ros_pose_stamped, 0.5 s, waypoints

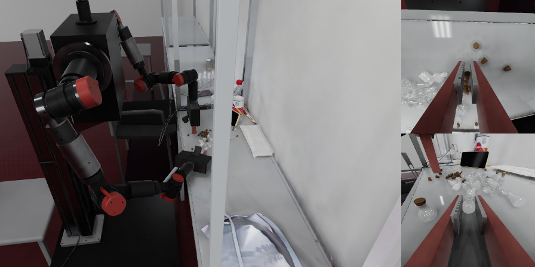R 391 -4 16, 45 85 -27, 88 -47 0, 16. L 372 149 37, 1 0 -100, 0 100 0, 7. Camera 218 -1068 844, 13 82 -56, 99 -15 0
right_pose: {position: {x: 0.3906, y: -0.0039, z: 0.0159}, orientation: {x: -0.684, y: -0.410, z: -0.518, w: 0.311}}
right_gripper: {position: 0.0163}
left_pose: {position: {x: 0.3717, y: 0.1486, z: 0.0370}, orientation: {x: 0.000, y: 1.000, z: 0.002, w: 0.004}}
left_gripper: {position: 0.0074}

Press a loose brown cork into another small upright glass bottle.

right_pose: {position: {x: 0.3904, y: -0.0039, z: 0.0157}, orientation: {x: -0.684, y: -0.410, z: -0.518, w: 0.311}}
right_gripper: {position: 0.0083}
left_pose: {position: {x: 0.3717, y: 0.1486, z: 0.0409}, orientation: {x: 0.000, y: 1.000, z: 0.002, w: 0.004}}
left_gripper: {position: 0.0020}
